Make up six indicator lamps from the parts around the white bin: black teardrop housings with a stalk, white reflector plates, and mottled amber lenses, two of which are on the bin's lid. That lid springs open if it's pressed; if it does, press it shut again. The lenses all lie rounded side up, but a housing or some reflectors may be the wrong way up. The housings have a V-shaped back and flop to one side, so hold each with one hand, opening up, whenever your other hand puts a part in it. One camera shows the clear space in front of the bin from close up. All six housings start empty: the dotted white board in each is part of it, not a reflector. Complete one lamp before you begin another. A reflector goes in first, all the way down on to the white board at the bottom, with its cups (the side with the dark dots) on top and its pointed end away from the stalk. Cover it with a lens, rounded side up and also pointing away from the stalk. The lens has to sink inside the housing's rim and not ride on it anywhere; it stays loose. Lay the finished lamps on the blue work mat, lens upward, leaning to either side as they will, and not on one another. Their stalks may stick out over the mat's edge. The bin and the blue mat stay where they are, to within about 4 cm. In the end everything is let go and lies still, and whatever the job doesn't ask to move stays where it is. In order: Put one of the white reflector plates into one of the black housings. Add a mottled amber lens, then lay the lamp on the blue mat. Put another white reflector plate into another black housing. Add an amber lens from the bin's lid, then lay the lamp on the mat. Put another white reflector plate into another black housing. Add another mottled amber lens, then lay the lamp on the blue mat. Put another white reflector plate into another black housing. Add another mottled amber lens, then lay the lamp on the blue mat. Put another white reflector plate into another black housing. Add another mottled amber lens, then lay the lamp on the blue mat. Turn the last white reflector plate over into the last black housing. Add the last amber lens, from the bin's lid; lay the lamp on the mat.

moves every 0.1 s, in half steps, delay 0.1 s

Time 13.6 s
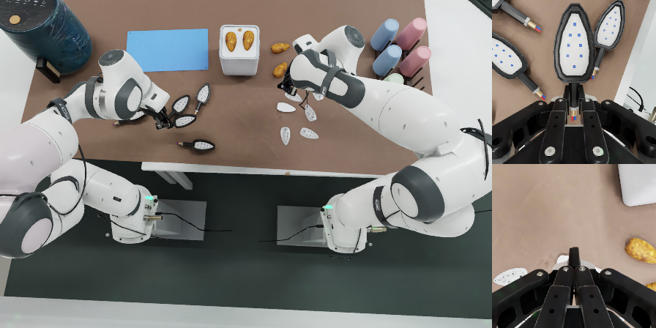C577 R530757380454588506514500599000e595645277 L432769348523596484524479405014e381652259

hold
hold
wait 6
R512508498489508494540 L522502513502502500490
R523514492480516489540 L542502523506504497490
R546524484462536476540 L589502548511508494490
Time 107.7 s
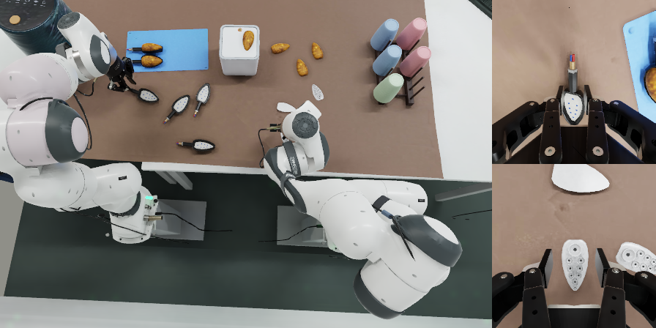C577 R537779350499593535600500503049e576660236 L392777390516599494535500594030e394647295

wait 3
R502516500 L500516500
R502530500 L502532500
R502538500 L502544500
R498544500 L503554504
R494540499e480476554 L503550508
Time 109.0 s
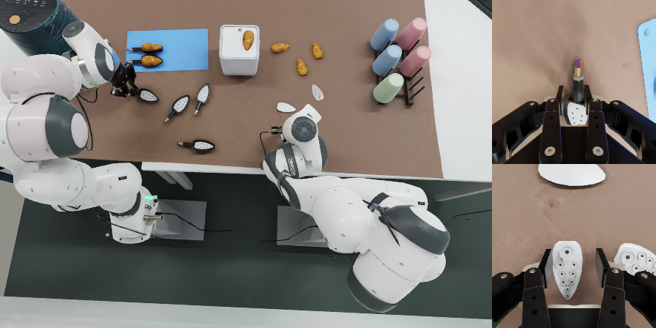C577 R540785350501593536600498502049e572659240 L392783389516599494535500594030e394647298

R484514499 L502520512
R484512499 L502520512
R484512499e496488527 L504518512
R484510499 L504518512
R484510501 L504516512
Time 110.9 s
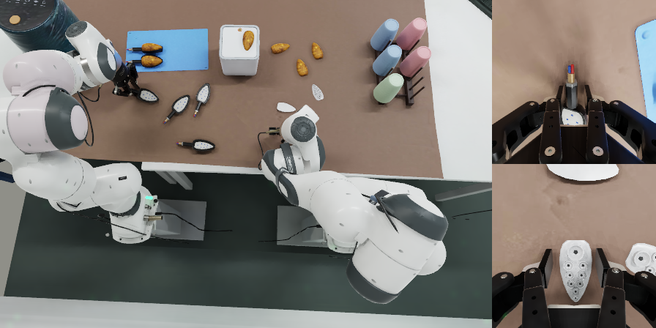C577 R537787350498594535600501503049e571657244 L393786390516598493535501594030e393648302

R502496502 L500496498
L500496498
R502498500502500498460 L500496498500500502470
R502498500502500498460 L500496498500500502470
R502498500502500498460 L500496498500500502471
R502500498500500498468 L500498498500500502485
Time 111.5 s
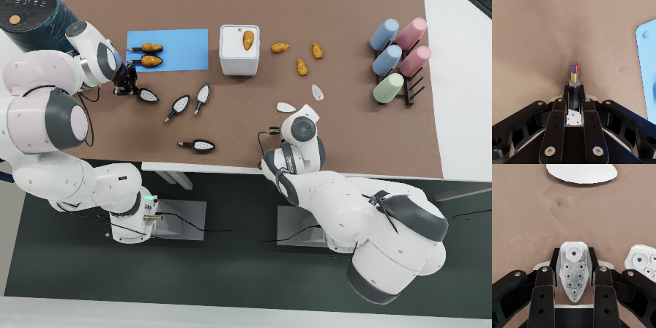C577 R537787350498594535600501503032e571657244 L393786390516598493535501594015e393648302

R501502496500500498468 L498500498500500502485
R501504496500500498468 L497500496500500502485
R501504496 L497502496
R501502496 L497502496
L497502496
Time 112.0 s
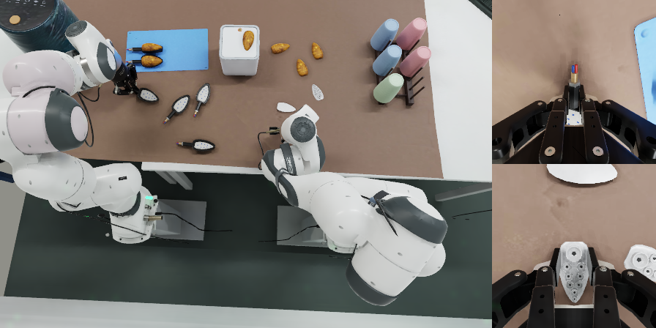C577 R537787350499593536600500503032e571657243 L393786390516598493535500594015e393648302

hold
R502474500 L498474500
R502448500 L498448500
R495410509498488500490 L520416497498498500490
R487378518498474498490 L542392495494496499490
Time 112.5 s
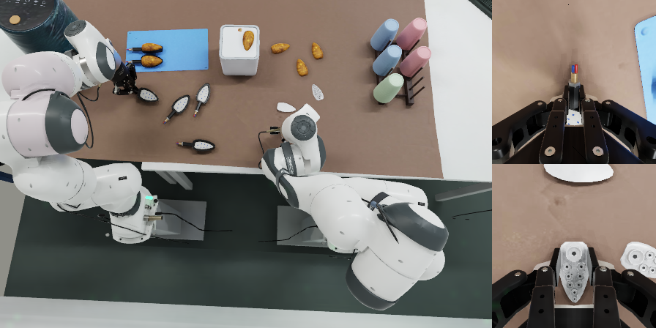C577 R538784350499594534600500503032e572659240 L394783390516598493535501594015e393648299

R476384538493440497490 L594412491487490496490
R468404554489414494490 L640444489483486495490
R463430569485394496490 L676478487478484491490
R460452576481386497490 L696500486476482488490
R452468581482382503490 L701508489473480484490
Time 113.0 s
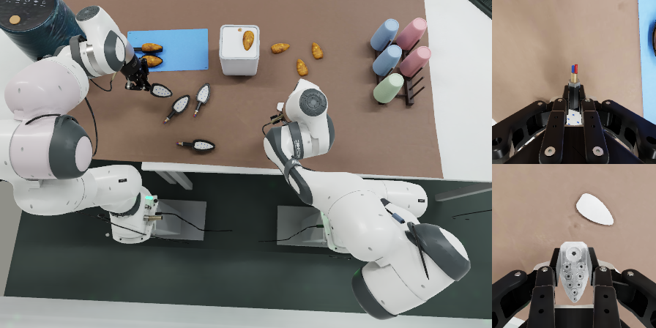C577 R534763357491595530589494545032e578660235 L413770385518597486527508596015e397647290

R449478585481382505490 L702510493473480482490
R447482588486382510490 L702514497470478479490
R447482588488380512490 L707514501470478479490
R448490581492390515490 L709516500470478477490
R450498577496400515490 L713514500470480477490
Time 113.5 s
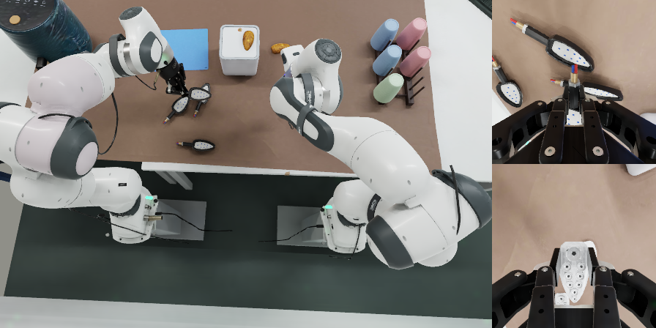C577 R527752370472595512533498594032e584649258 L449769379527593476515520597015e400647295

R453522558496432511490 L705514501470480477490
R456542540495458507490 L695514504472480476490
R467550524494478503490 L658514513478482479490
R480552515494488501490 L625514518483486483490
R493544517496494499490 L587512522490488486490
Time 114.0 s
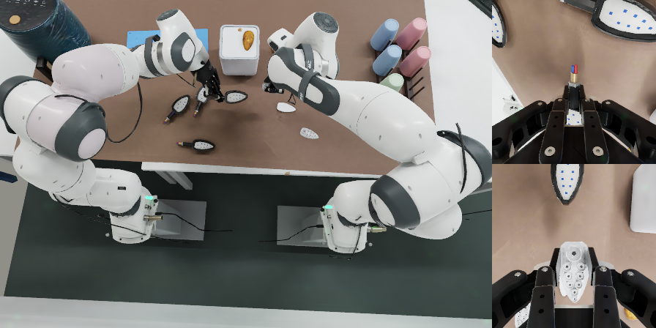C577 R518750377464593500497499600032e586646275 L480770375538586467508533594015e404650307

R501540520 L565510524492490487490
R504538522 L546508523494492489490
R506538521 L538506522496494490490
R505538519 L534506523496496490490
R503536518 L532506521496496490490
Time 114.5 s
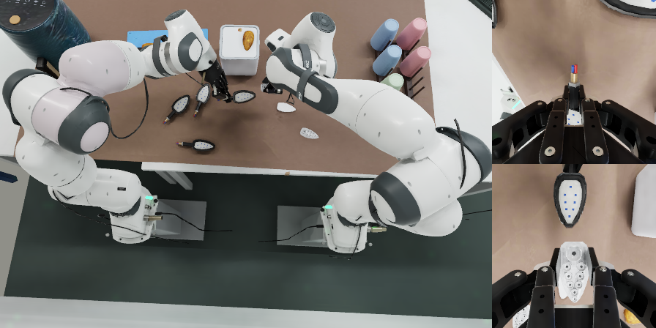C577 R517751377465593499495499600032e586646277 L485770375540585465506535593015e405651311

R502530514 L532508521496496490490
R501520508 L532508519496496490490
R503510504 L527510518497496492490
L518510513497498494490
R501496496 L510508509
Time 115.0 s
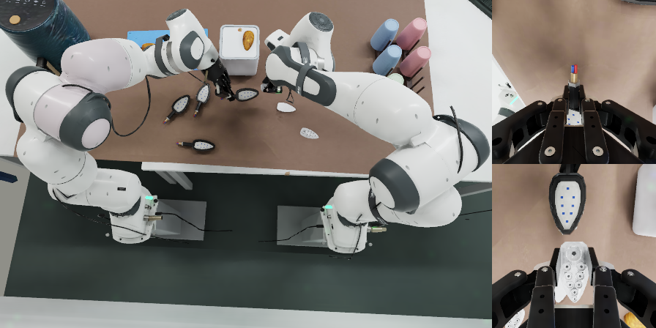C577 R517756380464593497495501600032e586646283 L489771377543583465506536593015e405652313

R501494494 L501502506
R501494494 L496498503
R503496495 L496494499
R506496497 L495494495
R506496497 L495496495
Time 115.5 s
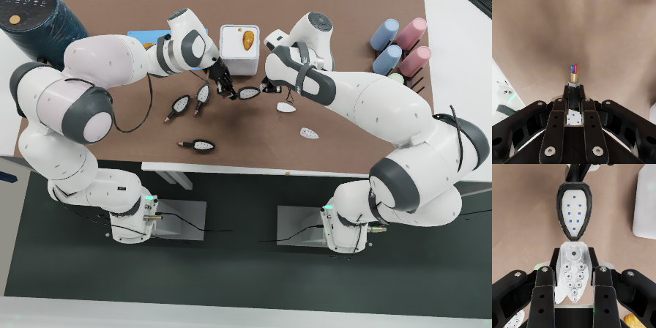C577 R517756379464593497494501600032e586646283 L490772378545582465505537593015e405654316

R506496497 L495496495
R505496495 L493496495
R505498495 L493496495
R505502495 L493496495
R505504493 L493496495
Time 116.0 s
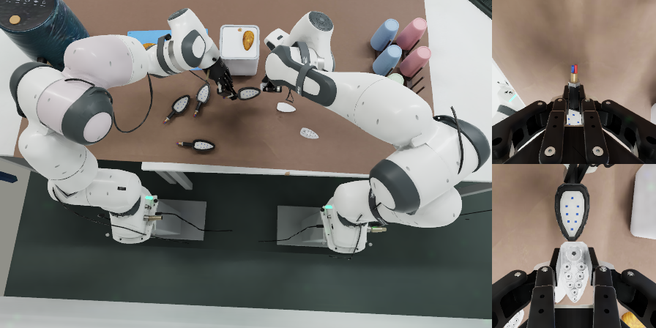C577 R517755380464593498494500600032e586646282 L490772378545582465506537593015e405653316

R505504495 L493496495
R503502495 L493498495
L495500495
L495502495
hold
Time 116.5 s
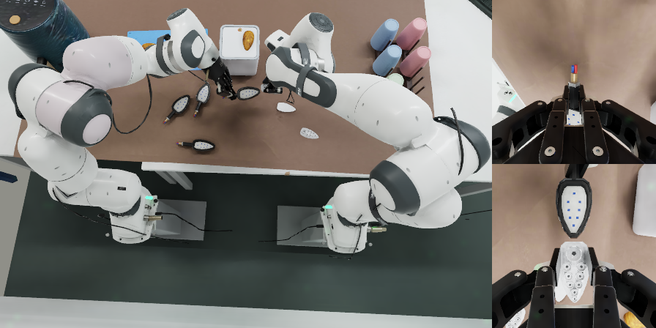C577 R517756379465594498494500600032e586646282 L490771378544583465506536593015e405653315

hold
hold
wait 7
R488500500501500492490
R478498500501500484490
R465498498502500473490
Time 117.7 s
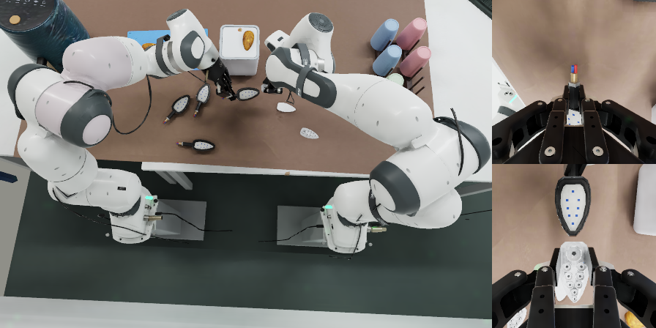C577 R518756379466594498495501600032e585646281 L489771377544583465506536593015e405653315

R451496500503500469490
R444496503501500469490
R441500510501500469490
R436512515498498474490
R430520518497498480490
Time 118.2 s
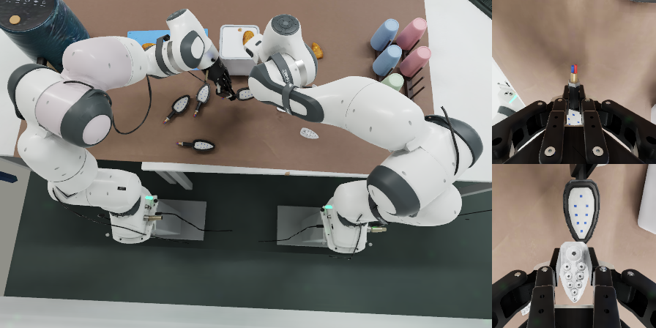C577 R512754375488599502497498600032e583647283 L489771377544583465506536593015e405653315

R422536519494498489490
R416548518495498497490
R428552516494498501490
R437552512494496503490
R449544512497496505490
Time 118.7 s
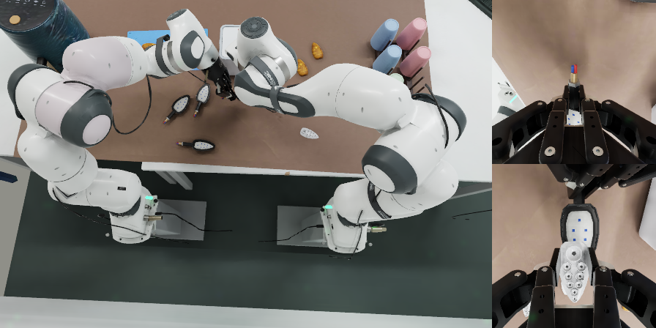C577 R505758376498600502498498600032e581648294 L489771377544583465506536593015e405653315

R458536513499496506490
R463526512499496506490
R465518510501496506490
R467514509501496506490
R467512509501496504490
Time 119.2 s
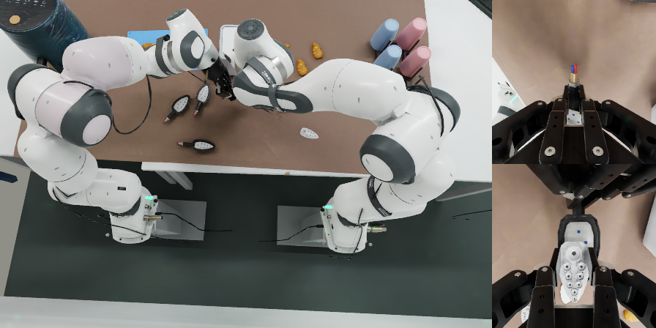C577 R502762376497600500497500600032e581650299 L489771377544583465506536593015e405653315

R469512509
R469512507
R471512507
R479510506
R489506506
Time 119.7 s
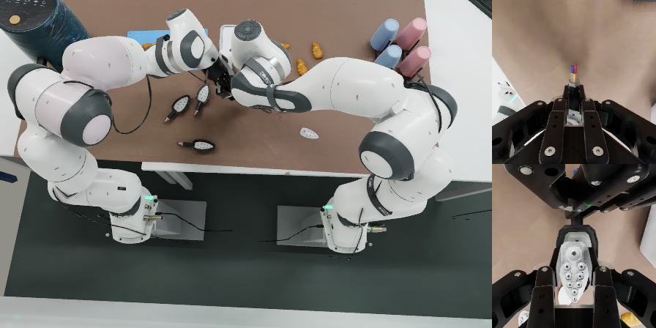C577 R499763377496600500496500600032e580650301 L489771377544583465506536593015e405653315

R496502503
hold
R504496499
R506496499
R506496499
R506496497
R506496497
R506496497
R506496497
R506496497
R504498497
R503500495
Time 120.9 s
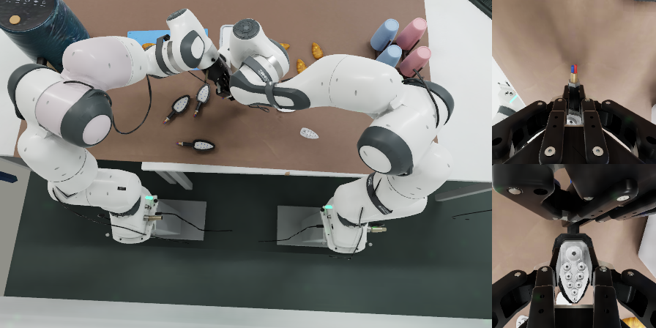C577 R498764378495600500496500600032e580651303 L489771377544583465506536593015e405653315

R503502495
R503504495
R505504495
R505504495
R503504495
R504502497
hold
